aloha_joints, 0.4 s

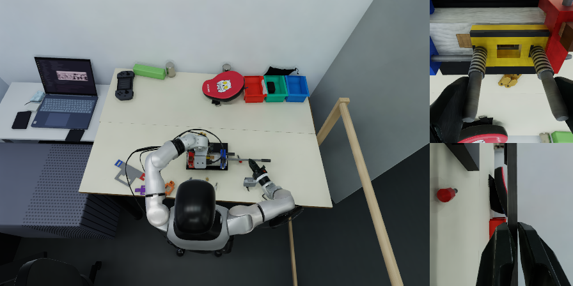R joints -44 -72 103 18 -11 -14 -63, 320 -217 81, 85 52 -4, 4 0 100, 8. L joints -109 28 -106 25 1 -34 -62, 337 14 136, 26 1 -97, -2 100 0, 70. Camera -155 -40 1126, 48 0 -88, 3 -100 2
[-1.909, 0.494, -1.850, 0.439, 0.023, -0.585, -1.080, 0.86, -0.766, -1.256, 1.806, 0.319, -0.195, -0.251, -1.093, 0.10]

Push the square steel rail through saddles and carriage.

[-1.909, 0.494, -1.850, 0.439, 0.023, -0.585, -1.080, 0.35, -0.775, -1.254, 1.804, 0.233, -0.188, -0.172, -1.062, 0.00]
